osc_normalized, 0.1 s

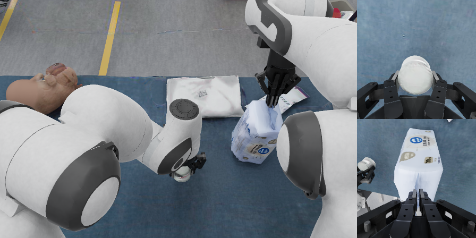R 495 -222 277, -44 8 -90, 16 -97 -17, 4. L 363 22 78, -1 1 -100, 18 -98 -1, 49. Camera -107 14 1068, 56 2 -83, 4 -100 0

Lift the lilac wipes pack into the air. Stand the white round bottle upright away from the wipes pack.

[-0.001, -0.001, 0.059, -0.042, -0.005, -0.048, 1.00, -0.018, -0.024, -0.030, 0.001, 0.001, 0.044, 0.80]
